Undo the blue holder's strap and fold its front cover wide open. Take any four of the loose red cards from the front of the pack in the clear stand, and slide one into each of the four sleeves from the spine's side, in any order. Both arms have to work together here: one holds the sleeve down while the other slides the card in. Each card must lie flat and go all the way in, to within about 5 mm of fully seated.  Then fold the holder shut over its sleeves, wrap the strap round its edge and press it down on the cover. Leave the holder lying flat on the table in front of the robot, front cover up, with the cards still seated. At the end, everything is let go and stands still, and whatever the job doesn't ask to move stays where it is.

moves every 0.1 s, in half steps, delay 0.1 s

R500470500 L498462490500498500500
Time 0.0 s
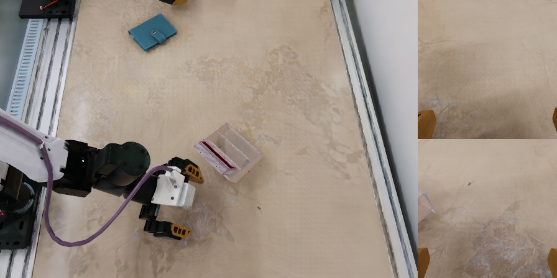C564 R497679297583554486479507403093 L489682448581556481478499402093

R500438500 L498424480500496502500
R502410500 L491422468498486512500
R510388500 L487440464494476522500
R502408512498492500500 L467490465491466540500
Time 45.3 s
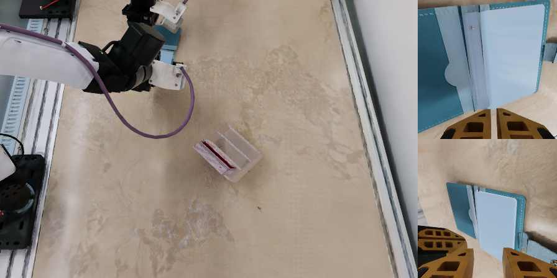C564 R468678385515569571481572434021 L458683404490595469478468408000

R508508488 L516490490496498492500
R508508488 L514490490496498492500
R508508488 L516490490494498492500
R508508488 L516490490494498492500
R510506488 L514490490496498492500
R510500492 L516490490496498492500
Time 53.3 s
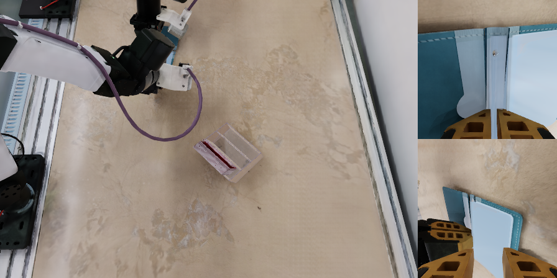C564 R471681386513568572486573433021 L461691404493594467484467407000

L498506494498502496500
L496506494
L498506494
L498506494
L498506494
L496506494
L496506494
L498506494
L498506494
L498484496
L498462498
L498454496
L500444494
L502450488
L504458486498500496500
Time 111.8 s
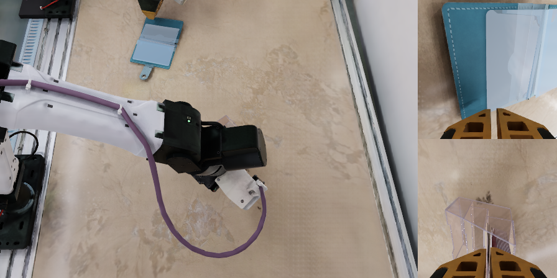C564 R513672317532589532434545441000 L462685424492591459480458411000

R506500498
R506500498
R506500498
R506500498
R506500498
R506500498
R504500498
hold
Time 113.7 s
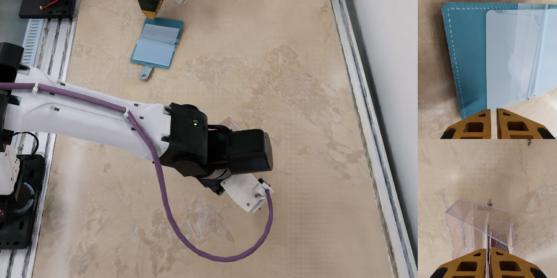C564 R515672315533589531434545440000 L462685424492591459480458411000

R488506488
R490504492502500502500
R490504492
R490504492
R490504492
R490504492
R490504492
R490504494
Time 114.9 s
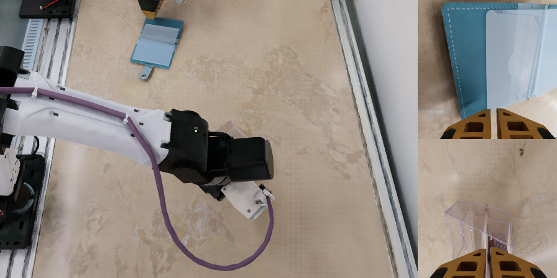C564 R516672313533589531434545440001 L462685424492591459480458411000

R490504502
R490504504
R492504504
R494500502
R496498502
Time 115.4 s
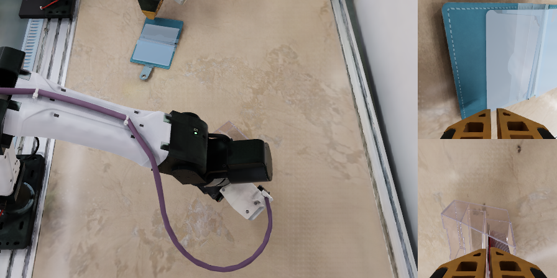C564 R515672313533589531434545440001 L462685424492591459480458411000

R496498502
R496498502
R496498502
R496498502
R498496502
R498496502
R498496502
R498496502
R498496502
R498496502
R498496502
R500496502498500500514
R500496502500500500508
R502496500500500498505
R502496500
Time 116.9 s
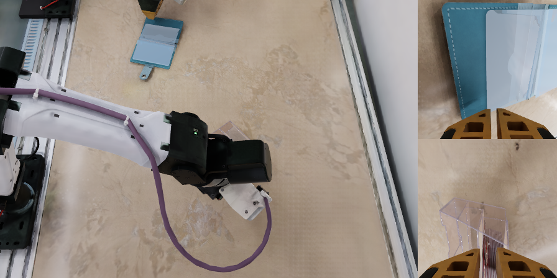C564 R514673313532589532433545440009 L462685424492591459480458411000

R502496500
R502494502
R504492502
R502490500498500498505
R500488500500500498505
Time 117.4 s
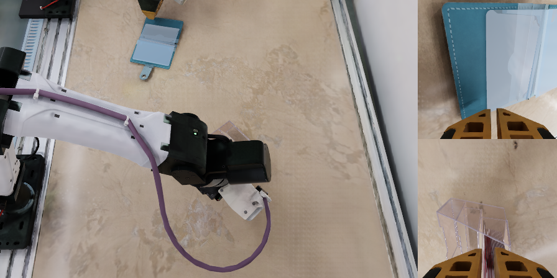C564 R514673313531590532433544440008 L462685424492591459480458411000

R500476494
R500462490500498496500
R500454486
R502446482500498494500
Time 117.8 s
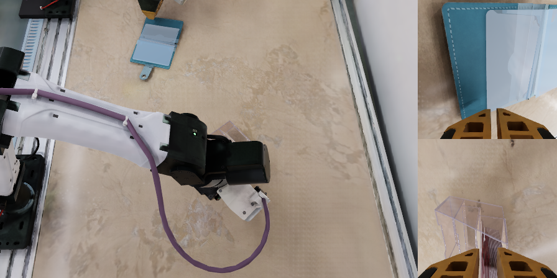C564 R513673312530590531433543440012 L462685424492591459480458411000

R510448486502498490500
R514456494502498490500
R518468498502500490500
R520478500500500492500
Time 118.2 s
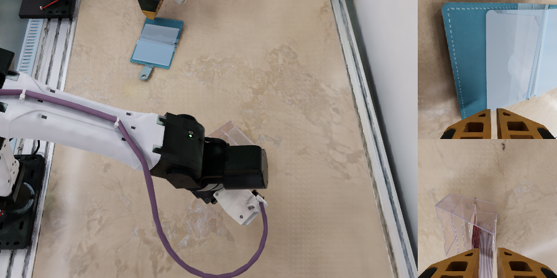C564 R511670310529590531432543440012 L462685424492591459480458411000

R522476500500500490500
R520476500500500490500
R520476500500500492500
R520478500500500492500
R520478500500500492500
R520476500500500492500
R520476500500500492500
R520476500500500492500
R522476500500500490500
R522476500500500490500
R520476500500500490500
R520478500500500492500
R518478500500500492500
R518478500500500492500
R520478500500500492500
R520478500500500492500
R518478500500500492500
R520478500500500492500
R520478500500500492500
R520478500500500492500
R520476500500500492500
R520476500500500492500
R518480500500500492500
R514484500500500494500
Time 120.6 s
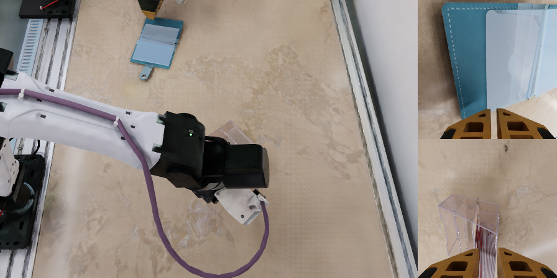C564 R512669310530590531433543440012 L462685424492591459480458411000

R514486500
R514488500498502498500
R516490500498504500500
R520492502496504500500
R520498500496506502500
R522512502496506502500
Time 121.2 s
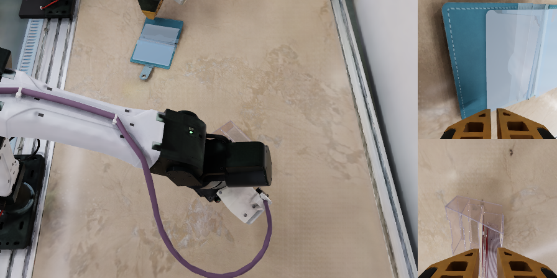C564 R513667310532590531433544440012 L462685424492591459480458411000

R522526504496506502500
R520530504496504502500
R520534504496504502500
R522534504496504502500
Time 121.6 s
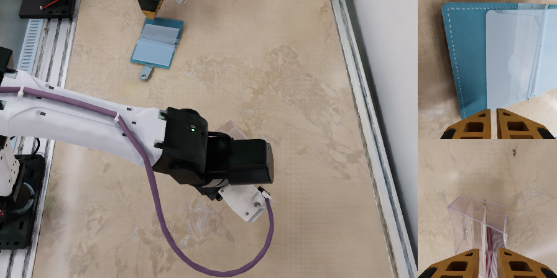C564 R514667310531590531433544440012 L462685424492591459480458411000

R522532504496504500500
R522534504496504500500
R524536504496506500500
R522536504496506500500
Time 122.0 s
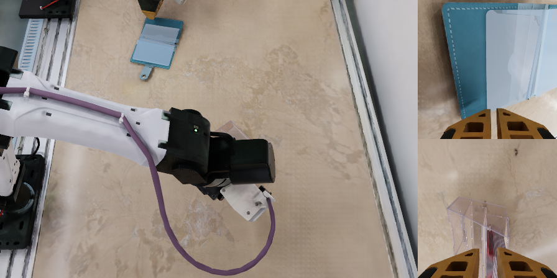C564 R515668311531590531433544440012 L462685424492591459480458411000

R518536502496506502500
R516532500496504502500
R512526500
R510522502498502502500
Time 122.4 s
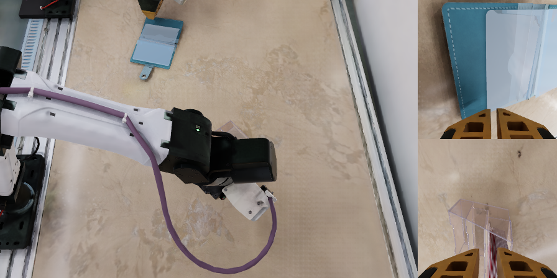C564 R516669311532590531433544440012 L462685424492591459480458411000

R512520502
R512520502
R512520502
R512520502
R512520502
R512518502
R512510500
R512500498
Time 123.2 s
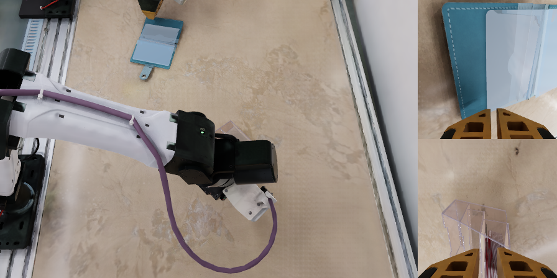C564 R515672312530590531432543440012 L462685424492591459480458411000

R510496496
R510496496
R508496498
R508496498
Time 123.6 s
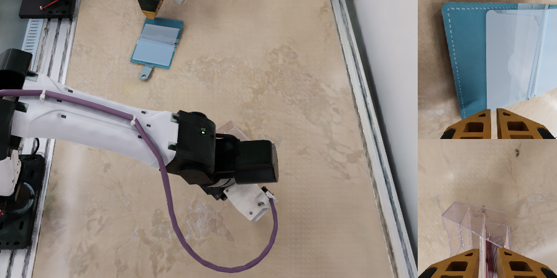C564 R516672312530590530432543440012 L462685424492591459480458411000

R506496498
R506496498
R506496498
R506496498
R506496498
R506496498
R506496500
R504496500
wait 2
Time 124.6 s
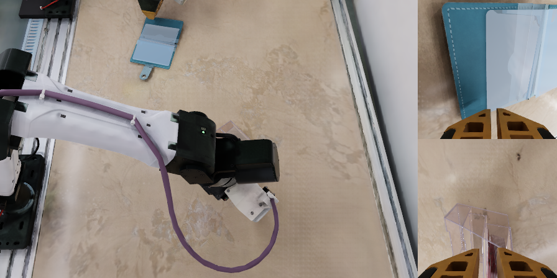C564 R517672312531590530432543441012 L462685424492591459480458411000

hold
R502502500
R502502502500500502500
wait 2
R498504500
R498502498500500502500
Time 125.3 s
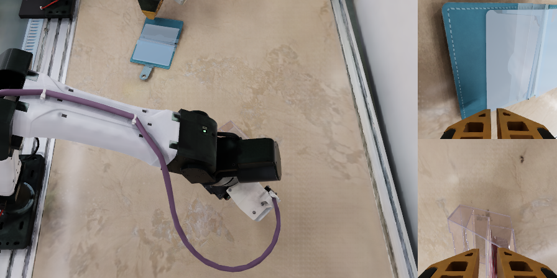C564 R518671312532590530432544441012 L462685424492591459480458411000

hold
hold
hold
R496502500
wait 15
R500500500500500500488
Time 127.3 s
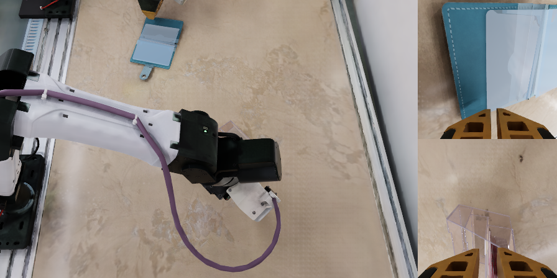C564 R517672312531590530432543441012 L462685424492591459480458411000

R500500500500500500489
hold
hold
hold
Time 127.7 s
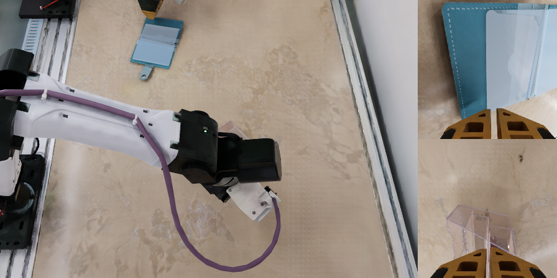C564 R517672312531590530432543441000 L462685424492591459480458411000

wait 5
R500500500500500500514
R500500500500500500512
R500500500500500500509
hold
hold
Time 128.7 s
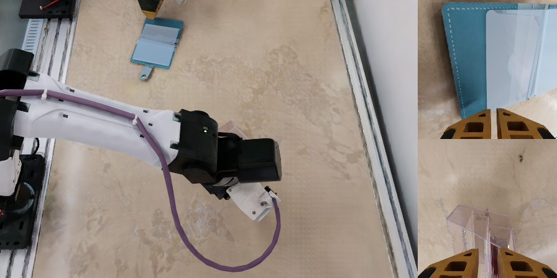C564 R517672312531590530432543441013 L462685424492591459480458411000

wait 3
R500500502500500498500
R500500504500502496500
hold
hold
R498500502500500498500
R496502502
hold
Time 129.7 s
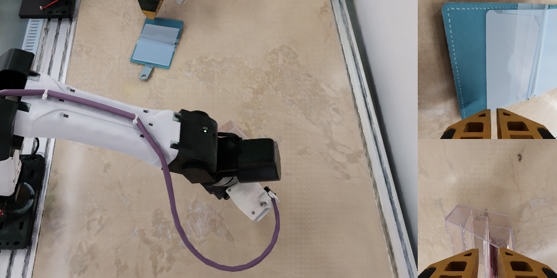C564 R517672312531590529432543441013 L462685424492591459480458411000

hold
hold
R500496502
R502496502
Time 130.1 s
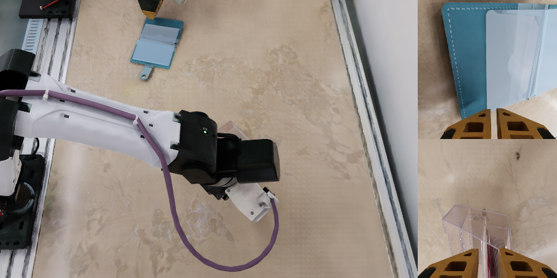C564 R517673312530591529431542441013 L462685424492591459480458411000

R504492502
R504490502
R502490500
R502492500
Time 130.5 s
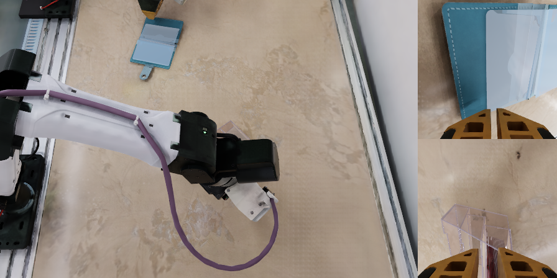C564 R517673312531590530432543441013 L462685424492591459480458411000

R502492500
R500492500
R500492500
R500492500
R502490500
R502490500
R502490500
R502490500
R502490500
R502490500
R502490500
R502490500
R502492500
R502494500
R500498500
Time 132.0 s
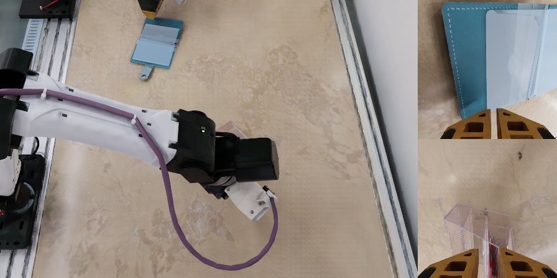C564 R517672312532590530432543441013 L462685424492591459480458411000

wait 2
R502500500
R504502502
R504502502500500500488
R504502502500500500488
R504502500
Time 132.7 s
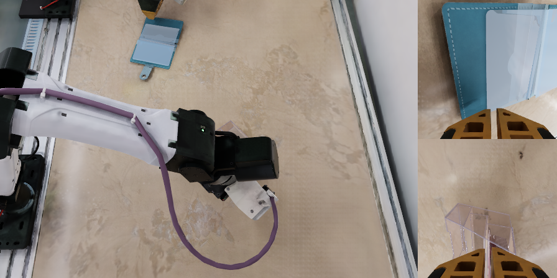C564 R517672313532590530432543441001 L462685424492591459480458411000

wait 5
R502500498
R500500498
hold
hold
hold
hold
R500500498500498500514
R500500498500498500512
R500500498500500500509
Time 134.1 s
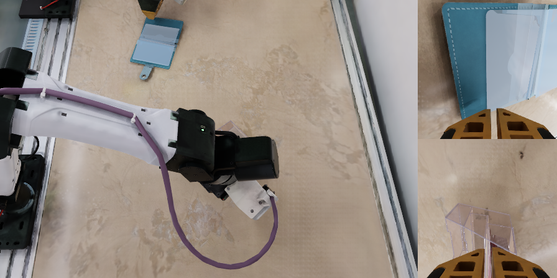C564 R517672313532590530432543441008 L462685424492591459480458411000

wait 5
R500498500
R498498502500500498500
hold
hold
R494500504
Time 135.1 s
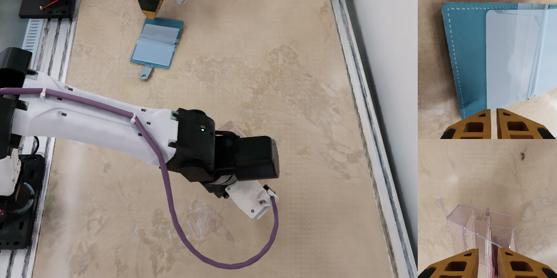C564 R517672313533590529432544441013 L462685424492591459480458411000

R492502504500500502500
R490502504
R490504504
R490502504
R490502504
R490502504
R490504504
R490502504
R490502504
R490504504
R490502504
R490502504
R490502504
R490502504
R490504504
R492502502
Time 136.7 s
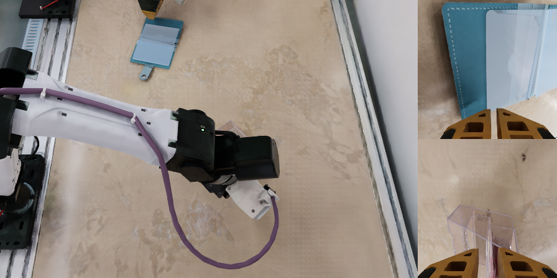C564 R517672313533590529432544441013 L462685424492591459480458411000

R494500502
R496498500
R496498500
R496498500
R496498500
R496498500
R496498500
R496498500
R496500500
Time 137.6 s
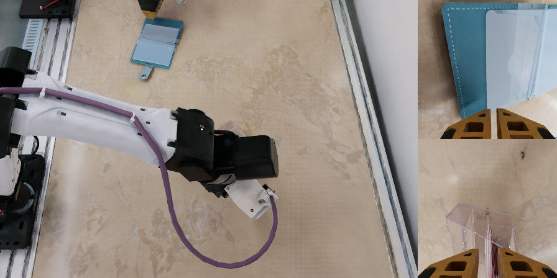C564 R517672313533590529433544441013 L462685424492591459480458411000

R496502500
R496504500
R496504500
R496502500
hold
hold
R498502500
hold
hold
hold
hold
R496502500
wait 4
R500500500500500500488
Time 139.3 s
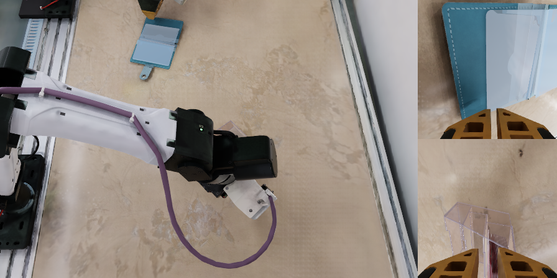C564 R516672313532590529432543441013 L462685424492591459480458411000

R500500500500500500488
hold
hold
hold
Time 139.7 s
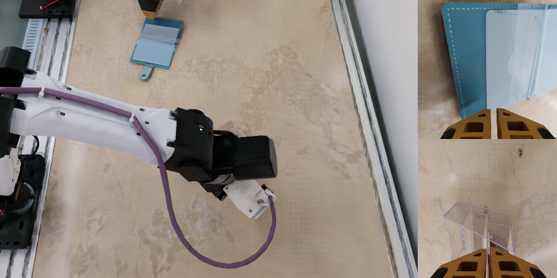C564 R516672313532590529432543441000 L462685424492591459480458411000

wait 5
R500500500500498500514
R500500502500498500512
R500500500500500500509
hold
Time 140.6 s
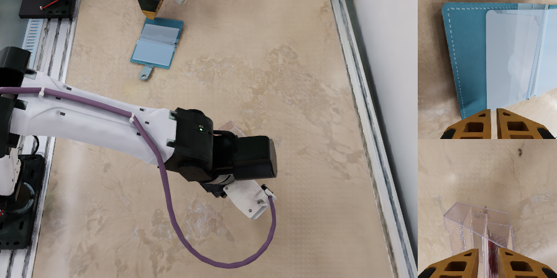C564 R516672313532590529432543441013 L462685424492591459480458411000

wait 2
R500498502
R500498504500500498500
R500498504
R500498504
R502500502
R502502502500500500500
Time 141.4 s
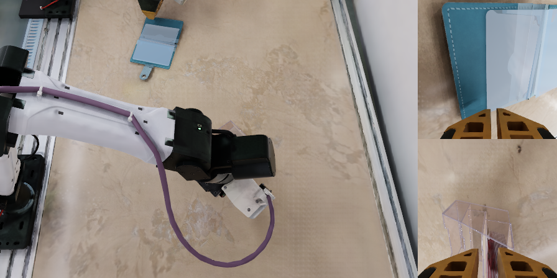C564 R515672313531590530432543441013 L462685424492591459480458411000

hold
R506500500
R506500500
R506500500
R506500500
R506500502
R506500502
R506500502
R506500500
R504500500
R506500500
R506500500
R506500500
R506500500
R506500500
R506498500
R504498500
R504498500
R504498500
R504498500
R504498500
R504498500
R504500500
R504500500
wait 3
R502504500500498502500
R502504500
R500504500
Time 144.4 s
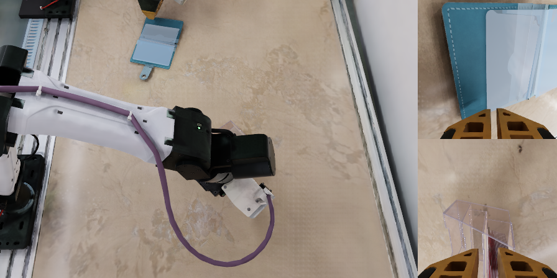C564 R516672313532590529432544441013 L462685424492591459480458411000

R494512500
R492514500500498506500
R492514500500498506488
R492514500500498506488
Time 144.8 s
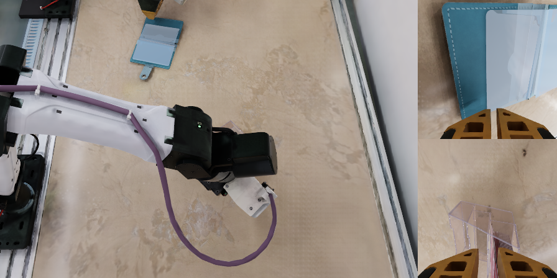C564 R517671313533590529433544441008 L462685424492591459480458411000

R494514500500498506500
R492514500500498506500
R494514500
R494516500
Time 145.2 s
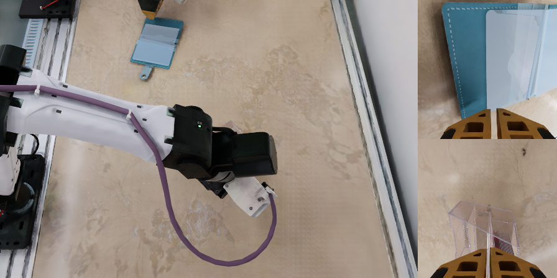C564 R516671313533590529432544441000 L462685424492591459480458411000

R494516500
R494516500
R496514500500500504500
R498512500500500502500
R498510500
R498510500
R498510500
R498510500
R498510500
R498510500
R498510500
R498510500
R498508500
R498508500
R498508500
R498508500
R498508500
R498506500
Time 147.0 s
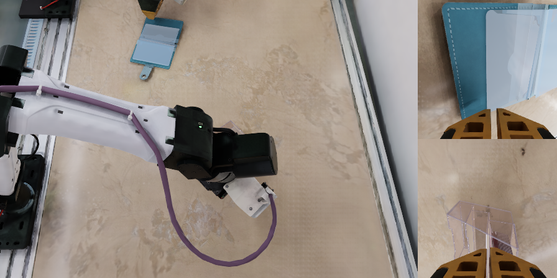C564 R516671313532590529432544441000 L462685424492591459480458411000

R496506500
hold
hold
R502496500
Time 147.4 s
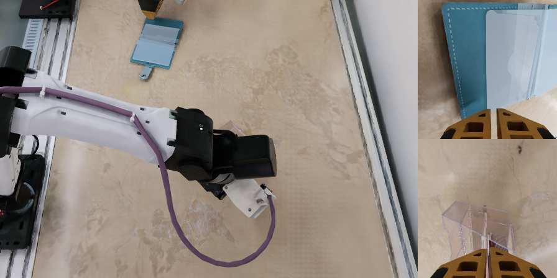C564 R516673313531590529432543441000 L462685424492591459480458411000

R502494500
R502496500
R500496500
R500496500
R502496500
R502494500
R502494500
R498488500
R494482498
R492474498502498498500
R490466496
R486456494
R482446490
R478430486
R478412482502496494500
R478394476502498490500
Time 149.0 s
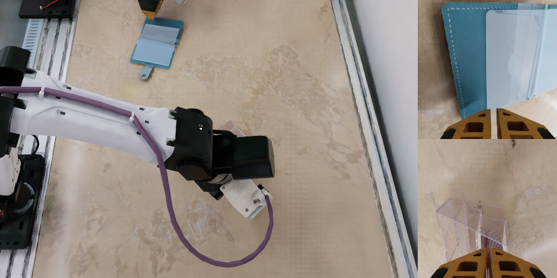C564 R514673313528591529431540440000 L462685424492591459480458411000

R481386472502498490500
R484404482502498490500
R486426492504496492500
R488450498504498494500
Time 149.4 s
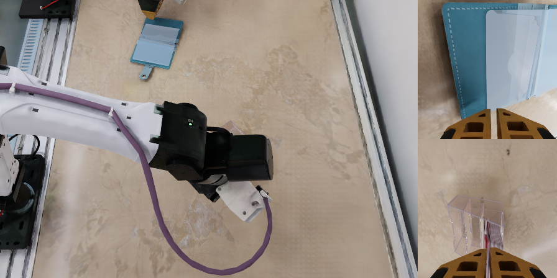C564 R512664309530591528431541440000 L462685424492591459480458411000

R492460496502498494500
R496458496502500492500
R496458496502500492500
R496458496502500494500
R494458496502500494500
R494458496502500494500
R496458496502500494500
R496458496502500492500
R496458496502500492500
R496458496502500492500
R494458496502500494500
R494458496502500494500
R494458496502500494500
R494458496502500494500
R494458496502500494500
R496458496502500492500
R496458496502500492500
R496458496502500492500
R494458496502500494500
R494458496502500494500
R494458496502500494500
R494458496502500494500
R496458496502500494500
R496458496502500492500
R496458496502500492500
R496458496502500492500
R490462504496484496514
R484464512490468498506
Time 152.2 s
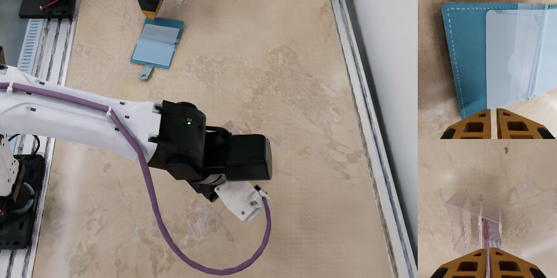C564 R512664309529591528431541440002 L462685424492591459480458411000

R486462518486456496500
R486468524486448498500
R484480526484446500505
R480488524484444502505
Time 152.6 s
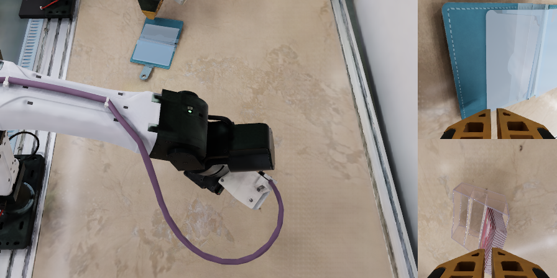C564 R511661312526592529445539426003 L462685424492591459480458411000

R478490522482444504506
R480486522482444502500
R480484522482444502500
R478484520482446502500
